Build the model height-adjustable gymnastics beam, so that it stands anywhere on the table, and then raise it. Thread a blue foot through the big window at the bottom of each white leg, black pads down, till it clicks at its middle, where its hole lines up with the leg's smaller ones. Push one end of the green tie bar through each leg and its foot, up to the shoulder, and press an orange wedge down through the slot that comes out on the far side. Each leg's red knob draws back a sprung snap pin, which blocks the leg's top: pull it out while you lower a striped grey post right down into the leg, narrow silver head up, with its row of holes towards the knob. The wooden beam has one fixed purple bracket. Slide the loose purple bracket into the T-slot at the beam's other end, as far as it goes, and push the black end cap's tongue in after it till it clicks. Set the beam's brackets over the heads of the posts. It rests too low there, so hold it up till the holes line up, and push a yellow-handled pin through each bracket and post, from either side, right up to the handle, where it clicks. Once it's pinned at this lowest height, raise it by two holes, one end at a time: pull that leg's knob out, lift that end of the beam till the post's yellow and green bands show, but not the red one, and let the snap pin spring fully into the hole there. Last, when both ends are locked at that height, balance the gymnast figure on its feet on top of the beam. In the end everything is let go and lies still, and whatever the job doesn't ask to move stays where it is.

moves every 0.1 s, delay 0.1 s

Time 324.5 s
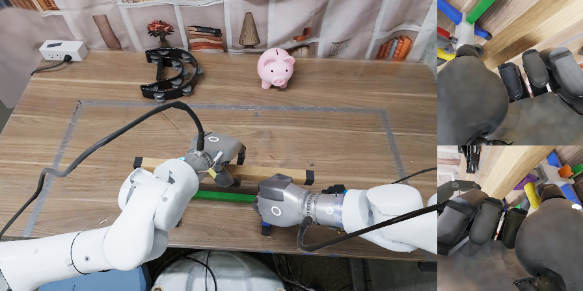C557 R527660319507571570600499491014e614605227 L506651328526597498509499600027e401623265

R500500500
R500500500500500500490 L500500500
hold
hold
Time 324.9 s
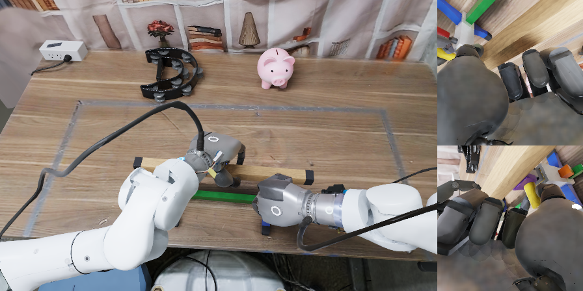C557 R527660319507571570600498491014e614605227 L506651328526597498509499600027e401623265

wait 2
R500500499
R500500498
R500500498500500500516
R499499499500500500516
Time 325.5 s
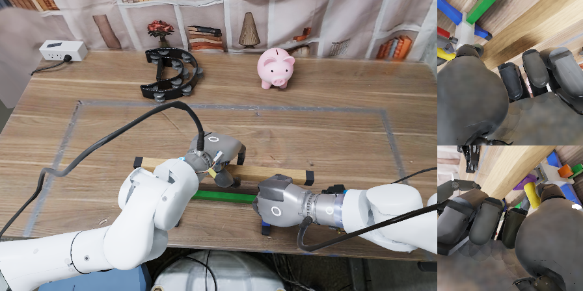C557 R527660318507571570600498491014e614605227 L507651328526597498510500600027e401623265

R499499499500500500511
hold
hold
hold
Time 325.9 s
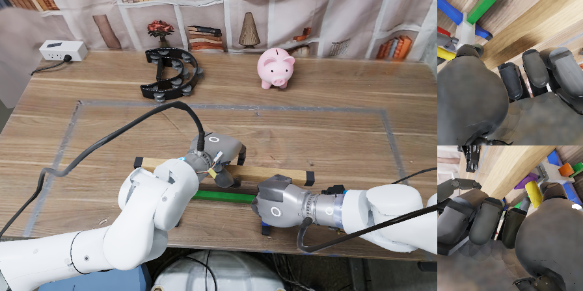C557 R527660318507571570600499492024e614605227 L507651328526597498510500599027e401623265

hold
R500499499
R500498499
R500486491
R499473484
R500477489
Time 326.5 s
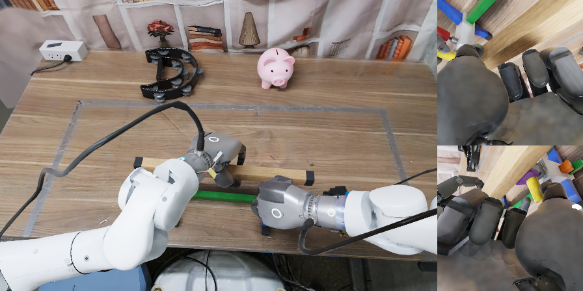C557 R526656315507572569600499491024e615604226 L507651328526597498510499600027e401623265

R501487497e499502496
R501495499e498505498
R499497500
R500498501
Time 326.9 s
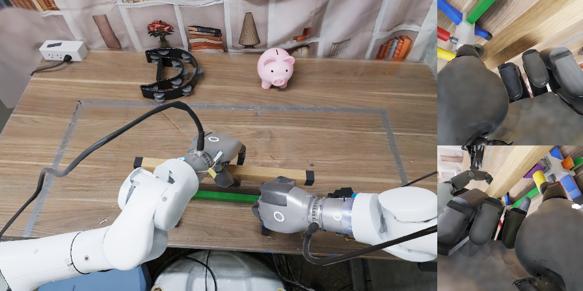C557 R526651313507571570600498492024e615603225 L507651328526597498510499600027e401623265

hold
hold
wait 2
L500500500500500500518
L500500500500500500518
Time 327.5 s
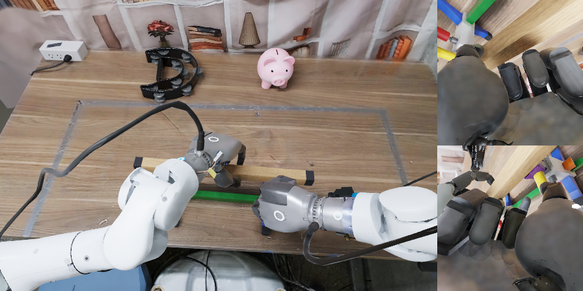C557 R526651313507571570600498491024e615603225 L507651328526597498510499600027e401623265

L500500500500500500515
hold
hold
hold
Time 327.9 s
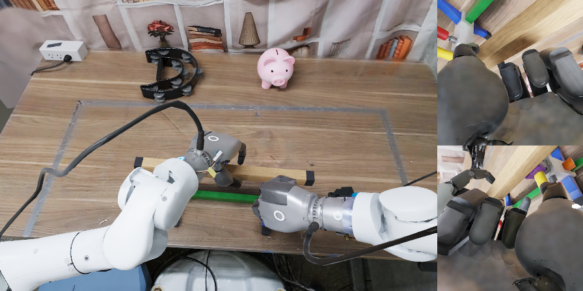C557 R526651313507571570600498491024e615603225 L506650328526597499510499600039e401623265

hold
L500499499
L499498499
L496483500
L492469501
L494470504
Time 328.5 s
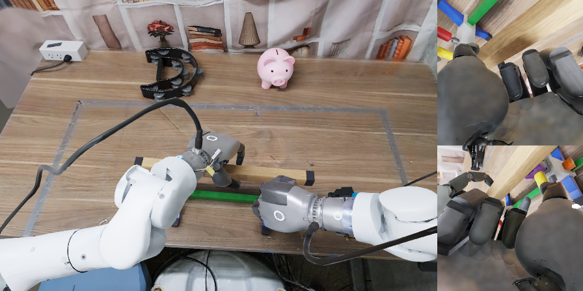C557 R526651313507571570600498491024e615603225 L505647327525597497510501600039e401622266

L497482503
L499493500
L500497500
hold
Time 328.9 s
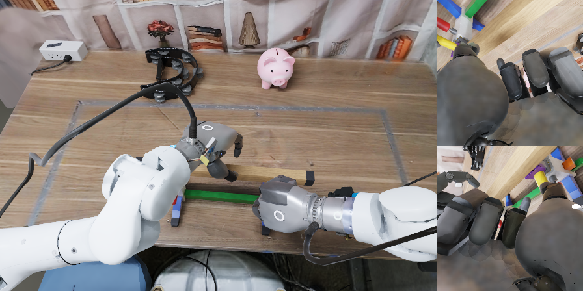C557 R526651313507571570600498491024e615604224 L504641328526597498510500600039e399619269

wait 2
R488495494502501504505 L488491501
R475491488505502509505 L475484502
R468489482506501511500 L468478505
R479493486503500507500 L479483504
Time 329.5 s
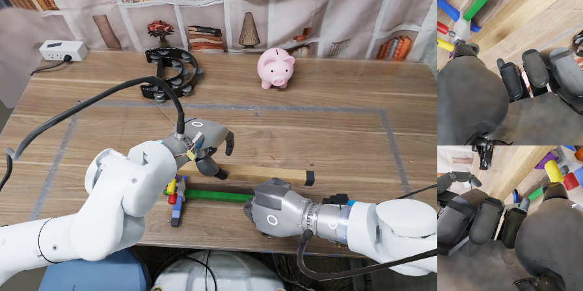C557 R520648311503568574599506489028e613608220 L497638328525597497510501599039e394616267

R477498489502500506506 L477488504
R471501492504501507506 L470493502
R462504485504501509500 L462491505
R472504487502500506500 L474492505
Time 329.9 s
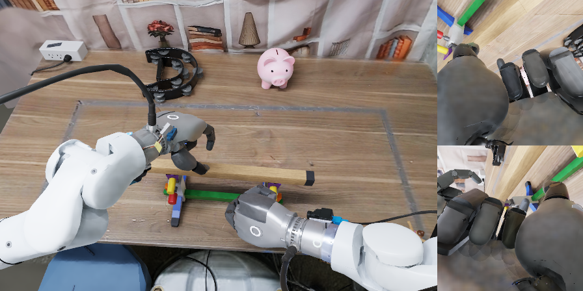C557 R510647308499562578598516488032e609614213 L487634329526597497510501599039e384610260

R471507488501499506500 L473496505
R468509494503500507500 L469502502
R461511490502500509500 L461502505
R472510492500500506500 L472501505
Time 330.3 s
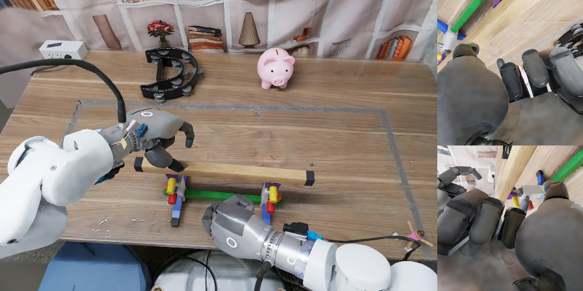C557 R499649306495557582596525489032e603621209 L476634330526596497511500599039e376603249

R472512494500500506500 L478506505
R469513500503500506500 L480513502
R463517496503500508500e481517498 L477517502e499506475
R474513496501500506500 L484511502e503513483
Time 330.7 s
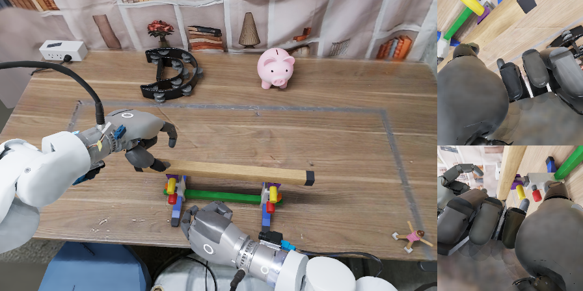C557 R487653306491553584593534489032e596628207 L467637332526597498510499599039e372599241

R477515498501499505500 L493505500
R478513506503500505500
R478515504502500506500
R481513503502500505500
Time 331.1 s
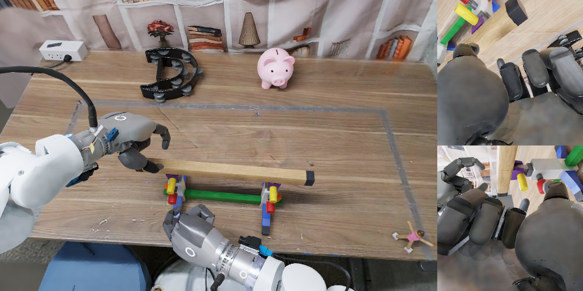C557 R478657307487549586590542490032e590632207 L464639332526597498510499600039e372602237

R485512503501501503500 Le504510499
R489509502 Le505511499
R492507502501500502500
R494505504
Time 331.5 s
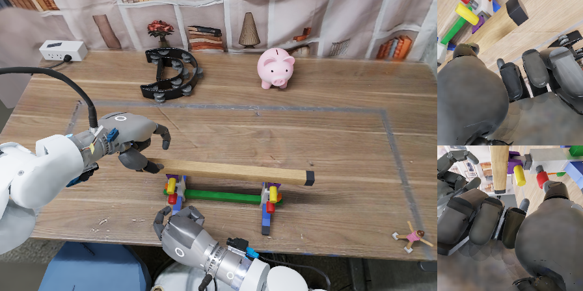C557 R472661309486546587588546490032e585636207 L464639332526597498510499600039e373604236

R494506504501500502500
R494505504
R495506503501500502500
R495505504
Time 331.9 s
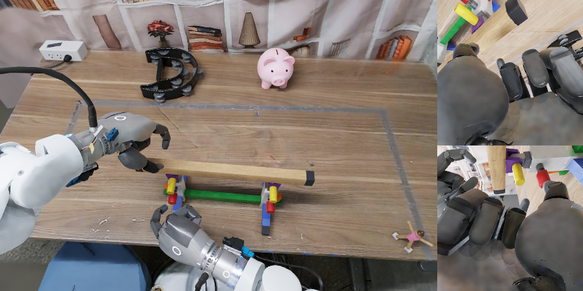C557 R470663310485545588587549490032e582637207 L464639332526597498510499600039e373604236

R497504503
R498502501
hold
hold
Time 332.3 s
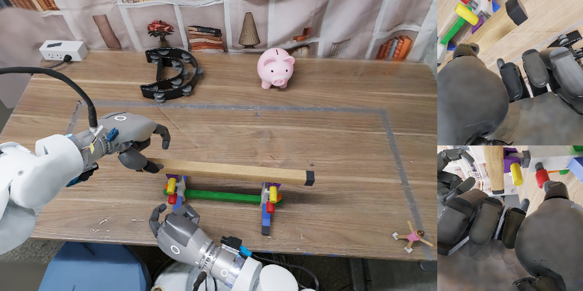C557 R469664311484544588586550490032e581638208 L464639332526597498510499600039e373604236

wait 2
R498506510 L502512500498500499500
R496511518 L505522500
R497512519 L505523499
R498510515500499500500 L506518498
R498509512 L505515499499500500500
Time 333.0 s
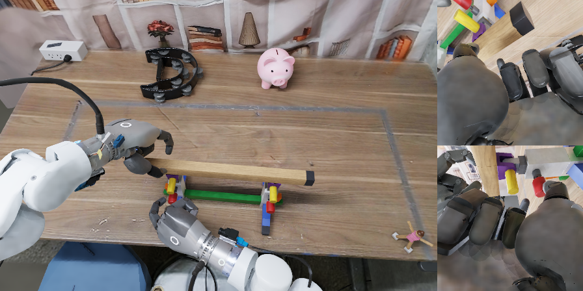C557 R468667317484544588586550491033e578639212 L465646332526596497509501600039e374606236

R499506508 L504510498
R499505506 L502507500
R498504506 L502507501
R499503506 L502507500
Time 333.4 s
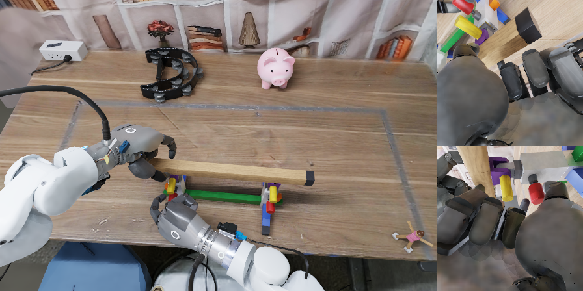C557 R468670320483544588586550492033e577640214 L466650332526596496509501600039e375607236

R500502502500500500489 L502503499499500500491
R500501500500500500489 L501500500500500500491
hold
hold
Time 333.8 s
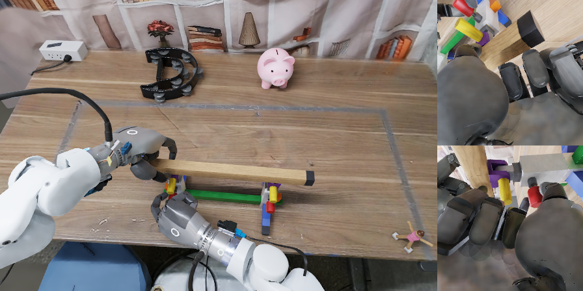C557 R468670321483544588586550492024e576641215 L466651332526596496509502600032e375608236

hold
hold
R500500500500500500477 L501500500500500500469
R500500500500500500477 L500500500500500500469
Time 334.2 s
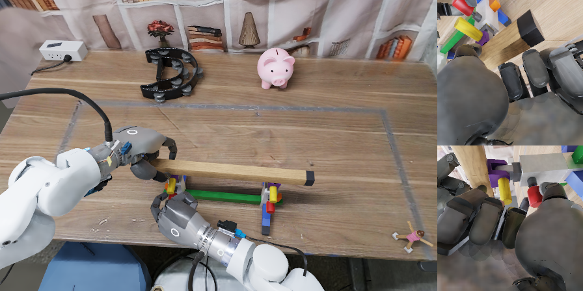C557 R467670321483544588586550492021e576641215 L466651332526596496509502600029e375608236

R500499500500500500484 L500500499500501500477
R500499500500500500484 L500500499500501500477
R500500500500500500484 L500500500500500500477
R500500497
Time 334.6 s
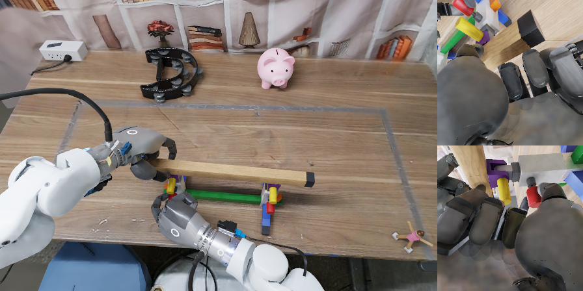C557 R467670321483544588586550492019e576641215 L466651332526596496510502600027e375608236

R499499494
R499499493
R500499494
R500500495
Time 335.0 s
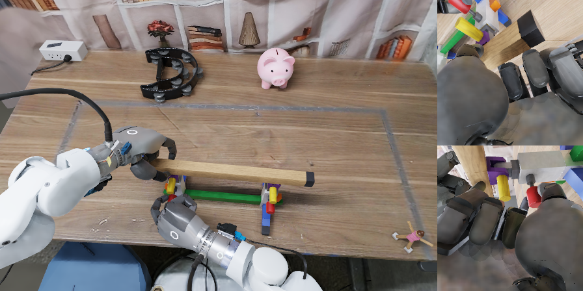C557 R467670320484544588586549491019e577640214 L466651332526596496510502600027e375608236

R500500497
R500499498
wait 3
L501497500500500501490
L501494500500500502490
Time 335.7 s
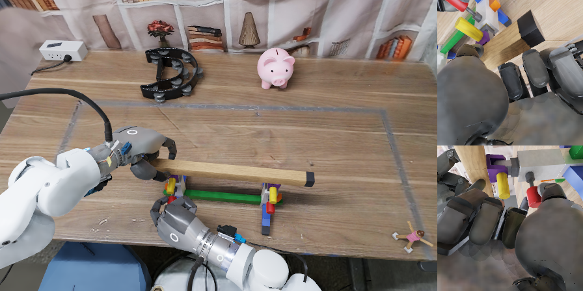C557 R467670319484544588586550491019e577640213 L466651332526597496510502600027e375608237

L502493500500500503490
L502492501501500503490
L502492501501501503490
L501493500500501503490
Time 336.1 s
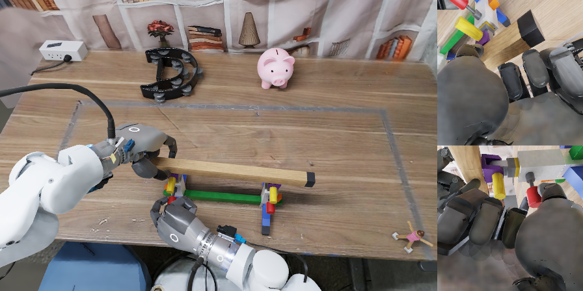C557 R467670318484544588586550491019e577640213 L467649332522597496509502600027e375607239

L502492500500500503490
L502492500501500503490
L503492501501500503490
L502492501501500503490
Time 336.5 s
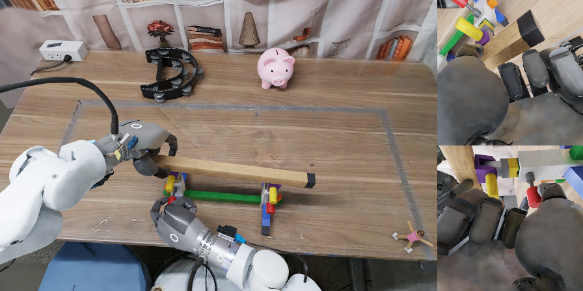C557 R467670318484544588586550491019e577640213 L467646332518598496509503600027e376607243

L503492501501501503490
L503492501
L503493500500500502490
L503492501501500502490
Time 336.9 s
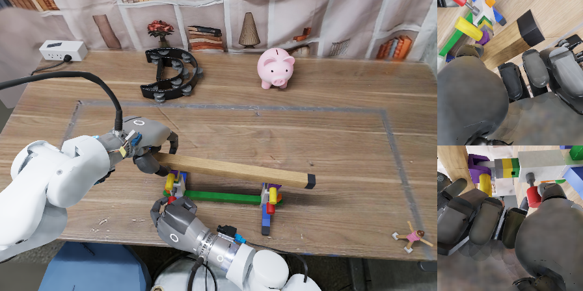C557 R467670318484544588586550491019e577640213 L468644332513599496509503600027e376607246

L502494501
L502496501
L501497501
L501497501
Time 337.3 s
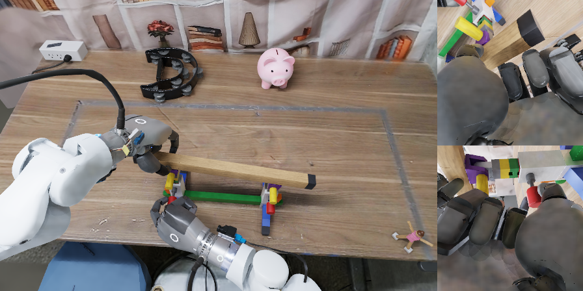C557 R467670319484544588586550491019e577640213 L468643332512599496509503600027e377607248

L501497501
L501497501
L501497501
L501498501
L500498501
L500498501
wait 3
R500501500500500500514
R500501501
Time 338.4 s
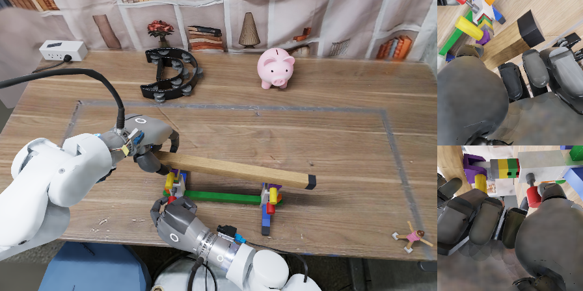C557 R467670319484544588586550491019e577640213 L468642332512599497510502600027e377606248

R500501501500500500515
R500501502500501500506
R500501502
hold
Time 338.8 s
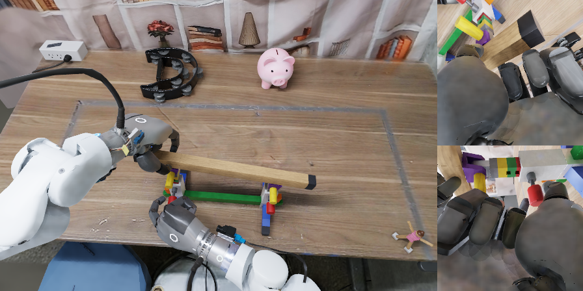C557 R467670319483544588586550492031e577640213 L468642332512599497510502600027e377606248

L499502500
L499504500500500499490
L499505500
L498506499499500499490
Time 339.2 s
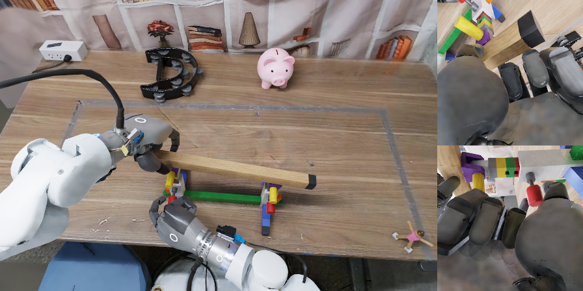C557 R467670319484544588586550491031e577640213 L468642332513599498510501599027e377606247

L498507499498500498490
L497508499
L497509498499499499490
L497509498499499499490
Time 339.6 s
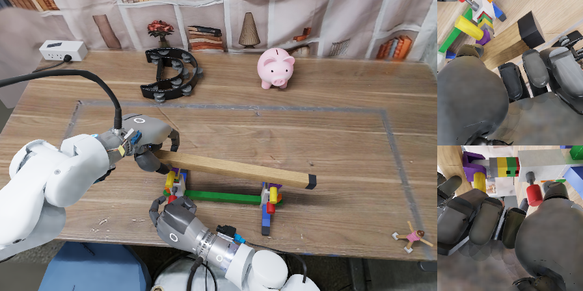C557 R467670319484544589586550491031e577640213 L468643332516599498510500599027e376606246

L497509498
L497507498498500499490
L498506498
L498506498
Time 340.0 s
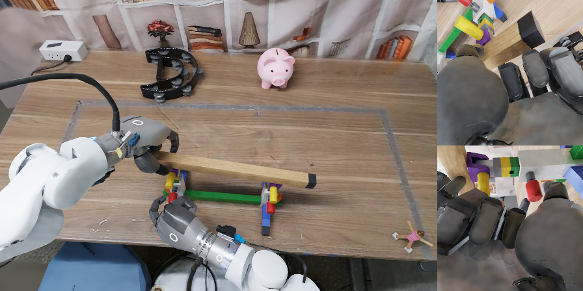C557 R467670319484544589586550491031e577640213 L468644332518598498510501599027e376607244

L498506498
L498505498
L498506498
L498505498
L500500500500500500490
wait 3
L500499499
L500498497
R501499500 L500498498499500500518
R501498499 L500499499500500500518
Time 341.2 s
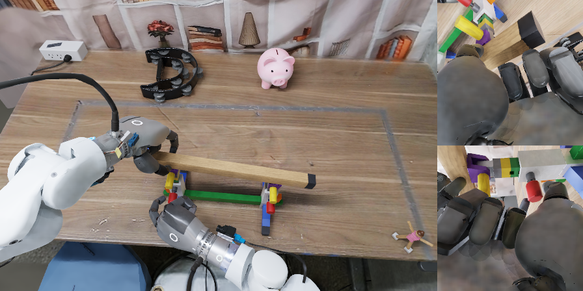C557 R467670319484544589586550491031e577640213 L468644332518598497510501599027e376606244

R507486495 L500497500500500500515
R512478492 L500497500
R511479493 L500496500
R507488496 L499490500
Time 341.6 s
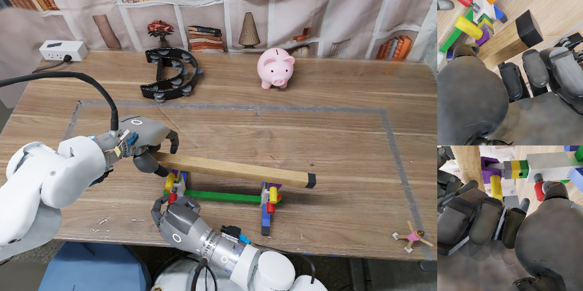C557 R470665317484544588586550491031e580639212 L468643332518598497510501600039e376606244

R504495497 L498485500
R502497498 L498484501
R502498498 L498486501
R502498498 L499489500
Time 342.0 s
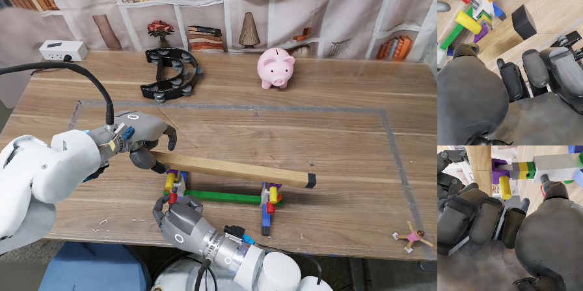C557 R471662316484543589586550491031e581638211 L467639332518598496510502599039e375605245

R502499498 L499490501
R501499498 L499492500
L499492500
L499492500
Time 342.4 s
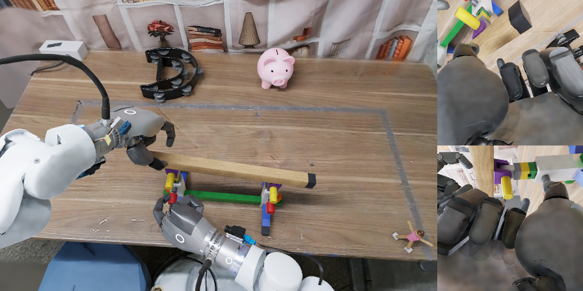C557 R471662316484543589586550491031e582638211 L466636332518598497510502600039e375604245

L499493500
L500495500
L500498500e502504499
Le502504498
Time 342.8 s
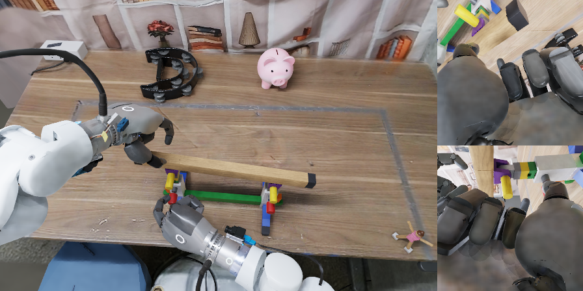C557 R471662316484544589586550491031e582638211 L466634332518598497510501600039e375603246

hold
hold
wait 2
R513494495497502502500 L503497498504504501500
R525487489495504503500 L506494496508507503500
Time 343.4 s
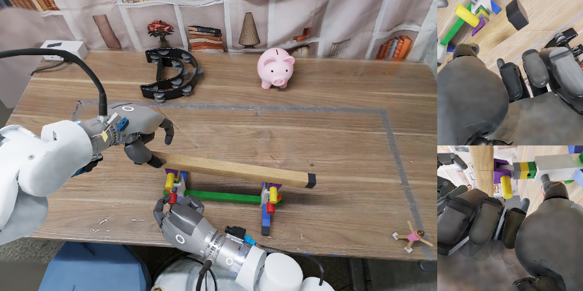C557 R472662315484544588586550490031e583637210 L466633332517598498511500599039e375604245

R530483488494505503500 L507493494509507504500
R520486492496503503500 L505496495506505502500
R522486495496504504505 L507498494506506502500
R528485493492506505505 L509498492509507503500
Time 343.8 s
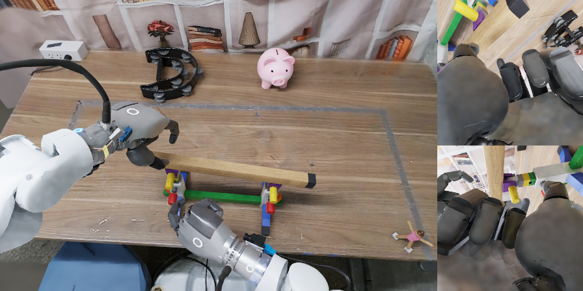C557 R482657311486551585582553482032e589631203 L469631331514599508520490597039e373602242

R531484493492507505500 L511498490510508504500e500505486
R532482495491508506500 L514502487510509504500e502508485
R534483497489509507500 L518504485511510504500
R526486500493507504500e513483490 L514504487508507503500
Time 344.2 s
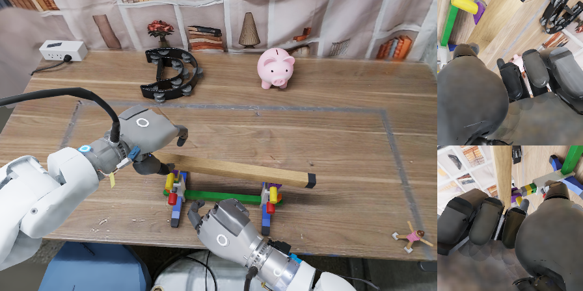C557 R493651307489562578574557465034e595624195 L473630328511597522532475592039e373603237

R526487501492508504506e512483491 L518508484508508504496
R530486499488509507506 L523510482512511505500e503510487
R533484502487510508500 L529516476512513505500e506515484
R533485504487511507500 L530519475511512504500
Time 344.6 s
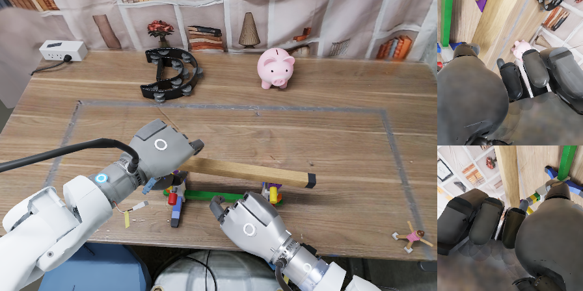C557 R504646306490573568563557448039e599617190 L480631323508592539545462581038e373604233

R531486506488511507500 L531521475511512504500
R529486507489510507500 L531522476511512505500
R520491506493507504500 L520517483506508503500
R518492506493507504500 L520517485506508502500
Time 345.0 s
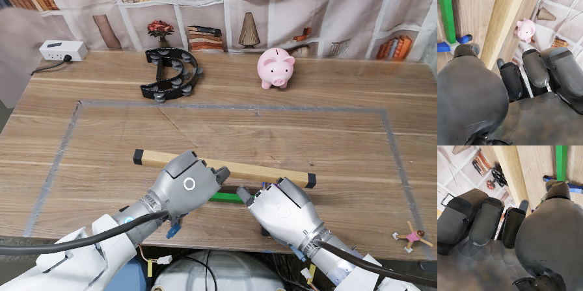C557 R515641307490583555549552430039e601613186 L491637314510584554560452564037e375610228

R520492506489509507500 L524518486511509504500e512520489
R517492507493507505500 L520519485505507503500e511517491
R517492508494507504500 L520519486505507503500
R519492509490509507500 L524518489512510504500
